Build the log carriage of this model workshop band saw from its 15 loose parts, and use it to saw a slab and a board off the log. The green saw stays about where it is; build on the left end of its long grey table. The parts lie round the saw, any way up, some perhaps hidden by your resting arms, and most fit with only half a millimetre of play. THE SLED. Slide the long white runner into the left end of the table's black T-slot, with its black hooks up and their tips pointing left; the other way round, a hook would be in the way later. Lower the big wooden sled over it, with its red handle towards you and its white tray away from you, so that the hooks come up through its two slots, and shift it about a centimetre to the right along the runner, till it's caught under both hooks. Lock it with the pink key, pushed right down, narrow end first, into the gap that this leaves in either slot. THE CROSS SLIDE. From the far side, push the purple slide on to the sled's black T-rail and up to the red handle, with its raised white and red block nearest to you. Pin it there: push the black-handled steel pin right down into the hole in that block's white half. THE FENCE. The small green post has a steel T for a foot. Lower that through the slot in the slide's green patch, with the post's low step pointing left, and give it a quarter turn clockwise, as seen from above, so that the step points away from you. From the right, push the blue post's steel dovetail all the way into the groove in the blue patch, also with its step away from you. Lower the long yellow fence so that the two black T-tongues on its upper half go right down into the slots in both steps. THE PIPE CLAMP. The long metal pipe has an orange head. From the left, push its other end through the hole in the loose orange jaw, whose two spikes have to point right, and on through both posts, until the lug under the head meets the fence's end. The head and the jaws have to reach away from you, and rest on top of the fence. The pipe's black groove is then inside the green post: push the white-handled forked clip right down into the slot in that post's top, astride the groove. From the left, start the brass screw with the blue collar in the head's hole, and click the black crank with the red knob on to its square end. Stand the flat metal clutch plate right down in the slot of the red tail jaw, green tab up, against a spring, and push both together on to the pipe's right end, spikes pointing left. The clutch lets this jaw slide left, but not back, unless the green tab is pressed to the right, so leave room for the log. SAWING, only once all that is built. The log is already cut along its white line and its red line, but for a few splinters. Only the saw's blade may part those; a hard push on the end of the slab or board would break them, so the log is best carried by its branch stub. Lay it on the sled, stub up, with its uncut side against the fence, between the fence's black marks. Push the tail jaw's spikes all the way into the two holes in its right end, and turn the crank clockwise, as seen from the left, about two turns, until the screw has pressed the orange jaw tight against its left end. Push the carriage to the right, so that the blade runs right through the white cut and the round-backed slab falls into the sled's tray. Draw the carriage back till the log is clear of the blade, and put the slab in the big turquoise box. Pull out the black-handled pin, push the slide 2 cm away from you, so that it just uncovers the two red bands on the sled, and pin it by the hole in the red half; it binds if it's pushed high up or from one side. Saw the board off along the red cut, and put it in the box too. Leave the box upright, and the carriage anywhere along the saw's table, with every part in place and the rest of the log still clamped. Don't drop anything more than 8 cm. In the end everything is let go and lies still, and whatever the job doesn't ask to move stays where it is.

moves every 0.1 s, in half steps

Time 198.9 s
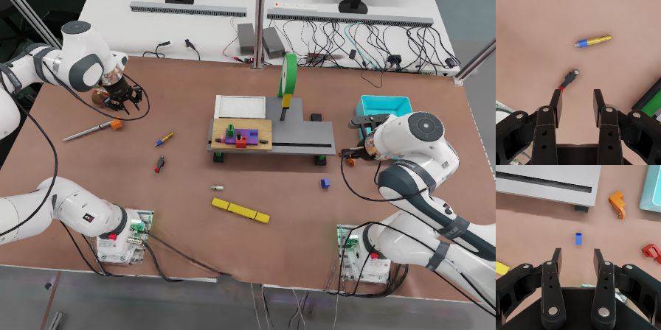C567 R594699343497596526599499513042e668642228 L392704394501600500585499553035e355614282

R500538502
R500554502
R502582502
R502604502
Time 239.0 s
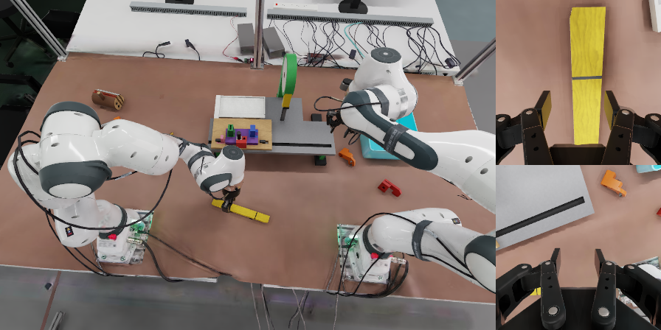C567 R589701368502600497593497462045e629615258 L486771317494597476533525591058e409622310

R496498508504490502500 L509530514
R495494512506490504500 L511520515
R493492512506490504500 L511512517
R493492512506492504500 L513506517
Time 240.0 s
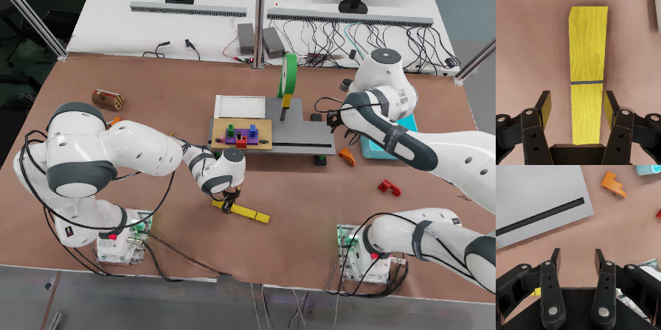C567 R589701368502600498593497464045e629615258 L486773316493597476532525591058e411624311

R494496508504494504500 L511504517
R494498504 L511504517
R496500502 L509504518
R496502500 L505506516
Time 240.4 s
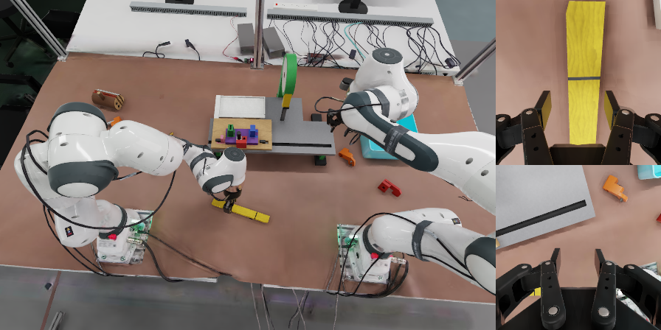C567 R589701369502600500594498466045e629615257 L487773317494597476531525592058e412624311

R496502500 L501506514
R496502500 L498504508
R496502500 L496502504
R496502500 L496498504
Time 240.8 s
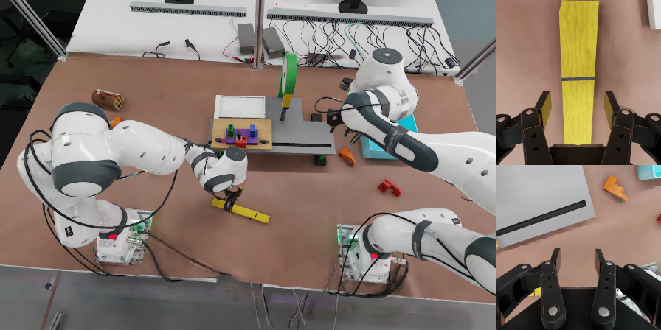C567 R589701369502600500594498466045e629615257 L488774318493597477531524592058e413625312

R496500500 L496498502
R496500500 L496498502
R494500500 L496498502
R494500500 L494498502
R494500498 L494498502
R494500498 L496498502
R494500498 L496498502
R494500498 L496498502
R494500498 L496500500
R494500498 L496504498
R494500498 L496508498
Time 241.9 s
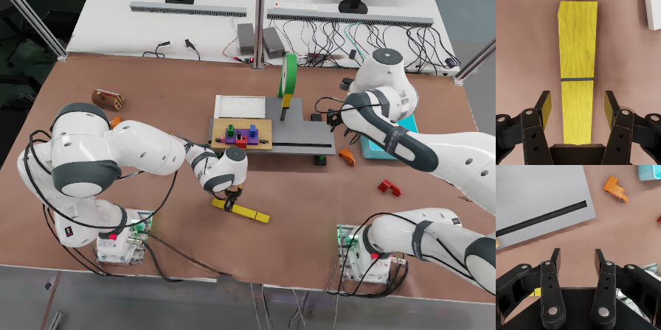C567 R588701369502600500594499466045e629615257 L488774318493597477531524592058e413625311

R496500498 L496510496
L496512496
L498514498
L498516498
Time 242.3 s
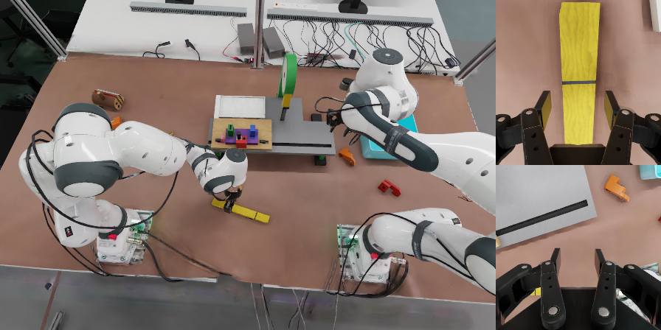C567 R588701369501600500594499466045e629615257 L487776318492597477531524592058e414625312

L498518498
L498518496
L500518496
L500516496
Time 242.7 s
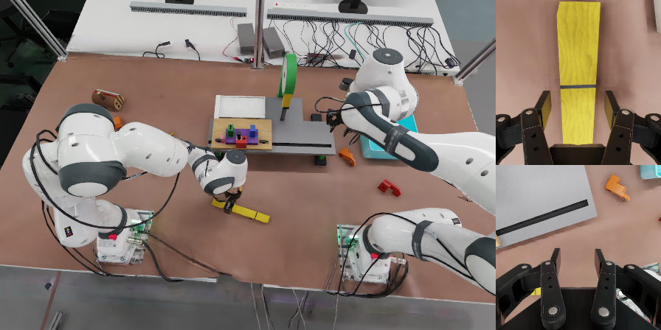C567 R588701369501600500594499466045e629615257 L487778317492597477531524592058e415626312

L500514496
L500508498
L500504498
hold
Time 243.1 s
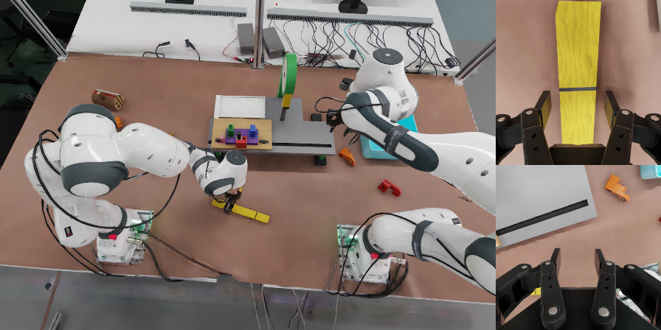C567 R588701369501600500594499466045e629615257 L487779317492597477531524592058e416627312

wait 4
L498502496
L498502496
L498502496
L498502496
L498502496
L498502496
L496502496
L496502496
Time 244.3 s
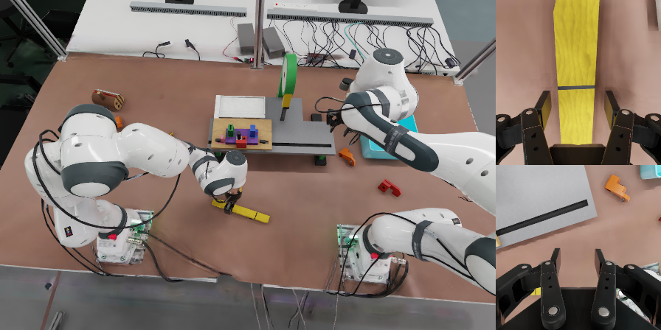C567 R588701369501600500594499466045e629615257 L487779317493597478531524592058e416627312

L496502496
L496502496
L496502496
L496502496
L496502496
L496502496
L496502496
L496502496
L496502496
L496502496
L496502496
L496502496
L496502496
L496502496
L496502496
L496502496
L496502496
L496502496
L496502496
L496502496
L496502496
L496502496
L496502496
L496502496
L496502496
L496502496
L496502496
L496502496
L496502496500500500460
L496502496500500500460
L496504496500500500460
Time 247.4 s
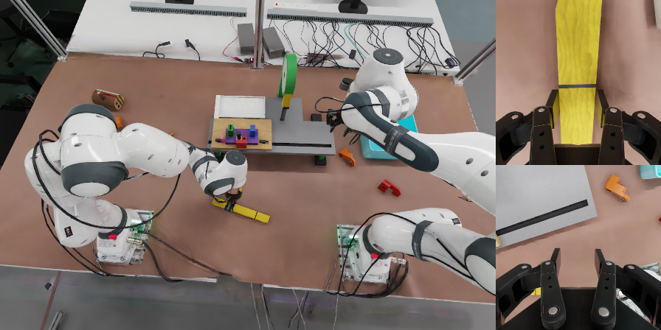C567 R588701369501600500594499466045e629615257 L488779318494597478531523592039e416627312

L490498495498500502460
L492498496498500502463
L492498496498500502463
L492498496498500502463
L492498496
L492498496
L492498496
L492498496
L492498496
L492498496
L492498496
L492498496
L492498496
L492498496
L492498496
L492498496
L492498496
L492498496
L492498496
L492498496
L492498496
R500470500 L492484496
R500440500 L492470496
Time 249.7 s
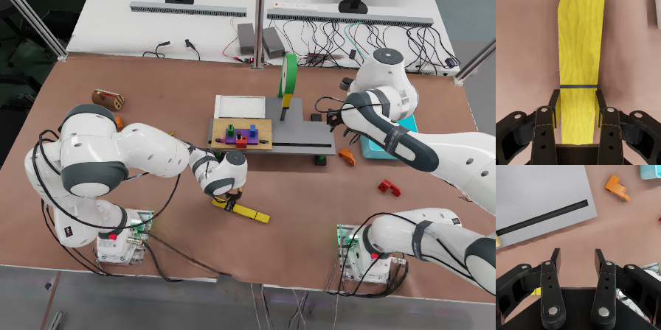C567 R588700369501600500594499466045e629615257 L487779317493597477531524592037e416626312

R500412500500500500481 L492444500500498500490
R500392500498500498481 L496420506500496498490
R500416502498500498482 L503392526502484492490
R502448504 L504370544503474488490
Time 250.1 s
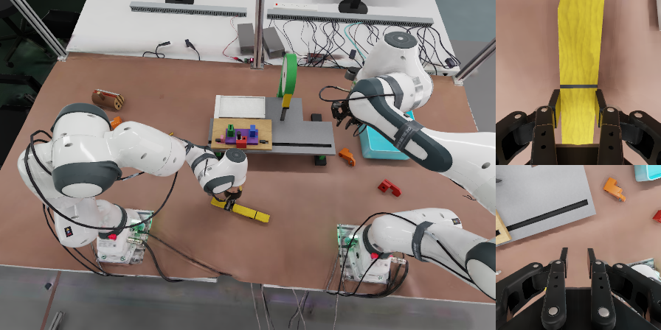C567 R587687369500600501594500466026e629616255 L487773317494597476528525593037e412624311

R504480504 L502352572503464486490
R504496504 L497340592503458484490
R504500502 L495336608501454482490
R504500504 L496338614499452480490
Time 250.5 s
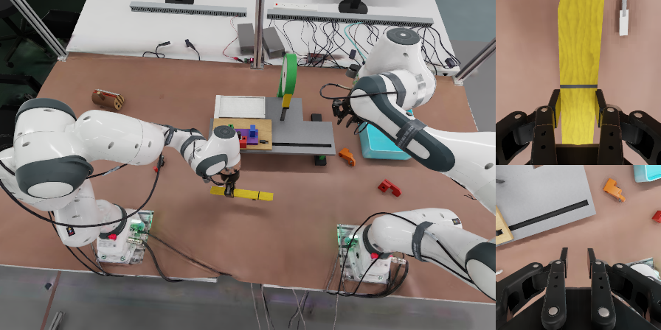C567 R587686369500600501594500466026e629616255 L489754330505597476511523597037e399617308

R504500504 L498344618497452480490
R504500504 L500350618495452480490
R504500504 L504356616493452482490
R504500504 L510358616493454482490
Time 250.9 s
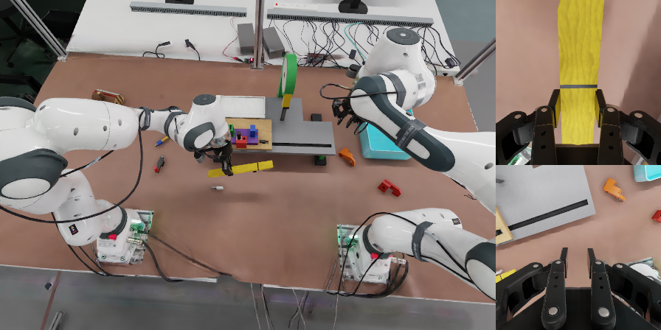C567 R588686368500600501594500466026e629616255 L488735347520595476490526596037e388613307

R504498504 L514364611491458482490
R502498506 L515370605491460484490
R500498508 L515382595491464486490
R500498508 L514390587491468486490
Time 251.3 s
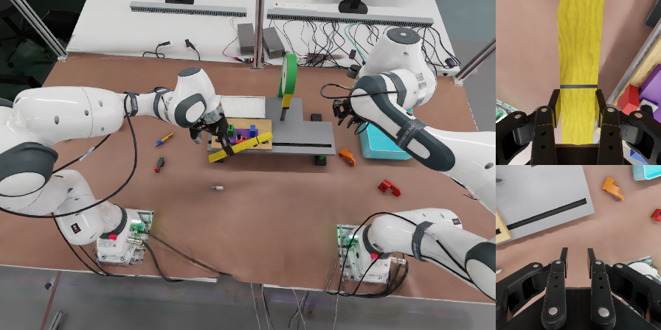C567 R588686368500600500594500466026e629616255 L489721362531592477473532591037e383612307

R500498508 L514400575491472488490
R500500508 L511408570493476488490
R500500508 L509418560496480490490
R500500508 L509428552496484492490
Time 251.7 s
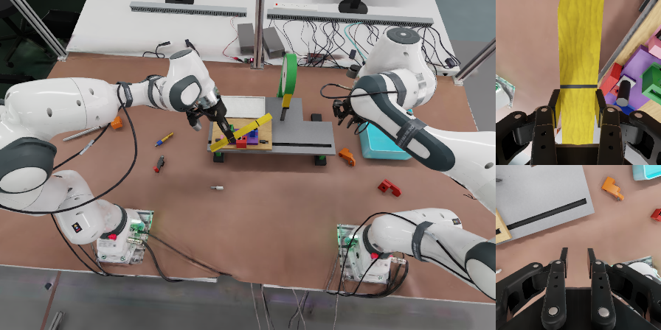C567 R588686368500600500594500466026e629616255 L490712370537590477465537586037e382612307

R500500508 L506438540498488494490
R500498508 L506446534498492496490
R500498508 L505456526
R500498506 L505462520
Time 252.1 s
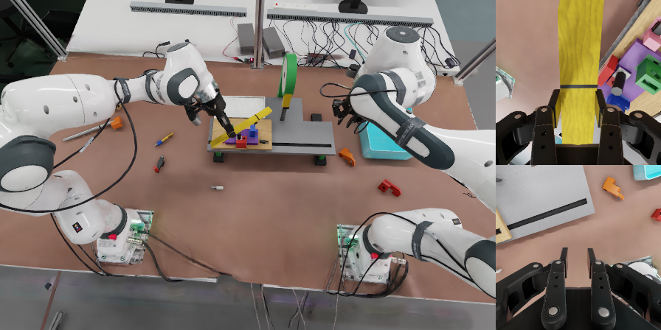C567 R588686369500600500594500466026e629615256 L490708373539589477463538585037e382612308

R502500504 L505468518
R502500504 L505470518
R504500504 L505470518
R504500502 L505470518
R504498502 L505470518
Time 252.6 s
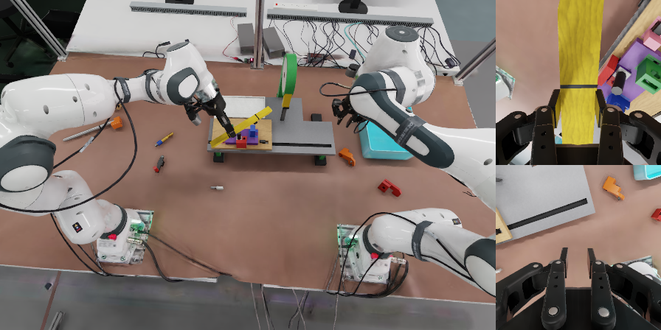C567 R588686369500600499594500466026e629615256 L490708373539589477463538585037e382612308

R504498502 L505470518
R504498502 L503474516
R504500502 L501482512
R504500502 L500492506
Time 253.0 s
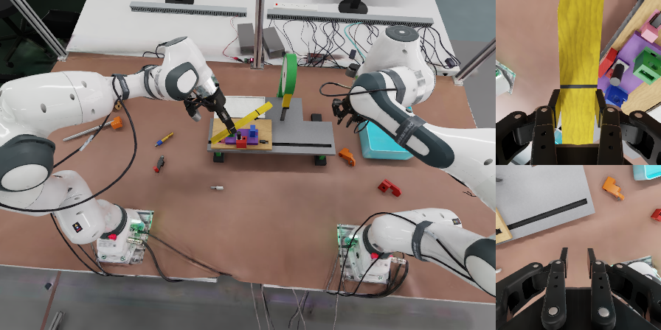C567 R588686369500600499594499466026e629615256 L490704375540589477462539584037e382612308

hold
hold
hold
R502500504e502500500
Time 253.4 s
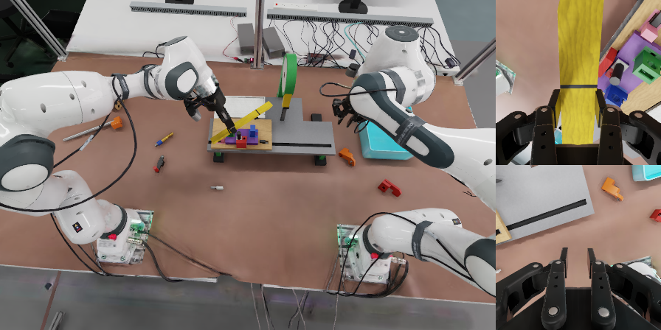C567 R588686369501600499594499466026e629615256 L490704375540589477462539584037e382612308

R504502508504494496500e504500502
R507504516507488490500e506498506
R507506526513478483500e512498509
R502506538517470479500e517496515
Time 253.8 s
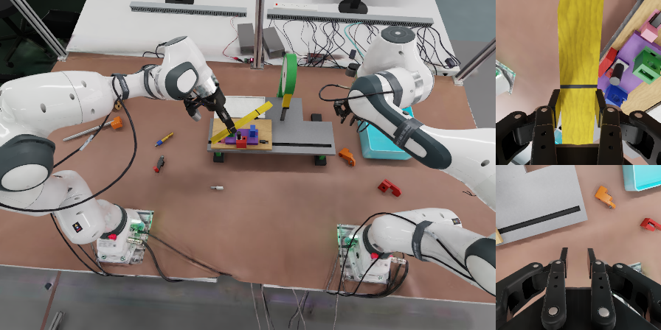C567 R591686371508600503596493472026e630615257 L490704375540589477462539584037e382612308

R495506550523460475500e521494519
R489504561527452471500e523494525
R479500567528442467500e525492529
R466496572530434464500e526492531
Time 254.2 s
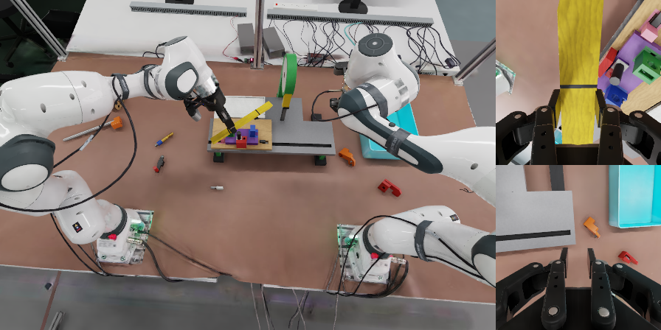C567 R592685380524595519597477494026e632614260 L490704375540589477462539584037e382612308

R448492573530426462500e524494533
R427488572532420460500e522494533
R407486567534414458500e520494533
R385484558534408456500e518494533
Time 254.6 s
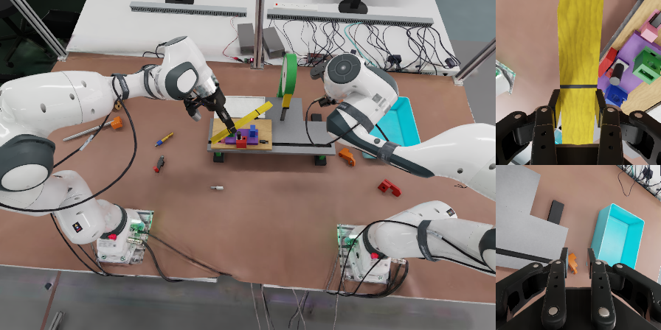C567 R583681392533582547584452525026e634613266 L490704375540589477462539584037e382612308

R362484543532404454500e516496533
R341484524532400454500e512496533
R324488505530400452500e510496534
R315494483528398453500e506496532
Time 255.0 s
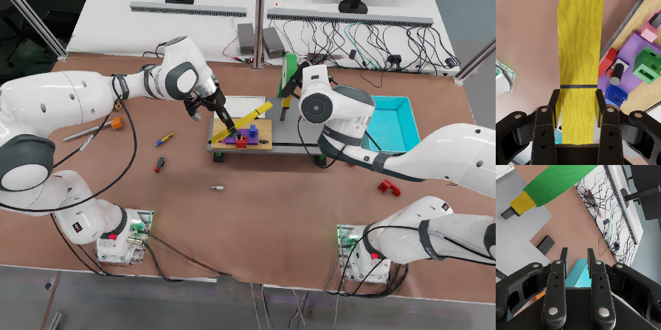C567 R561676398523563574549426547026e635612271 L490704375540589477462539584037e382612308

R310500461528400453500e503498530
R311508441526402455500e501498528
R318516423524406457500e499498526
R329524406522412459500e497498522
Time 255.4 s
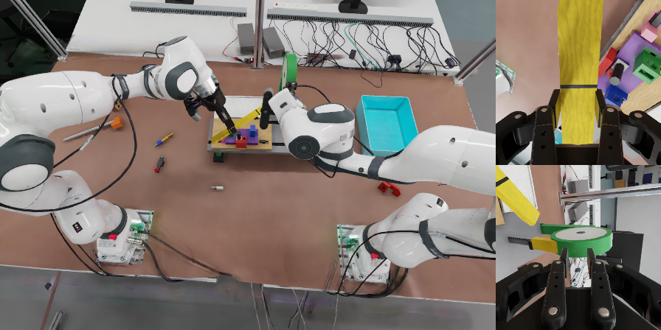C567 R533675393497547588503412547026e633612276 L490704375540589477462539584037e382612308

R347530398520418461500e497500518
R365534395516426465500e497500516
R387538398514434469500e499500512
R409536406511444473500e499500510
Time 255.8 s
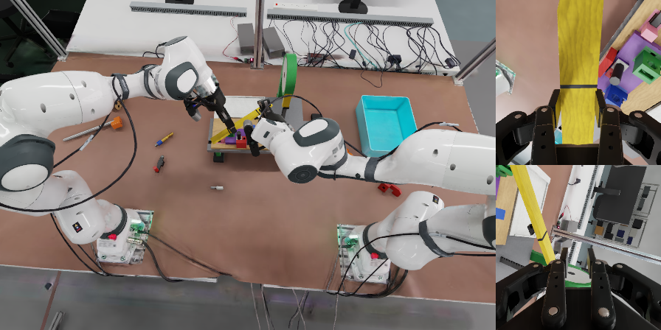C567 R514677380474539588472409531026e632612279 L490704375540589477462539584037e382612308

R432534419507456480500e502500506
R455528436501468486500e504500504
R474524453498478492500e508500502
R486520465496486496500
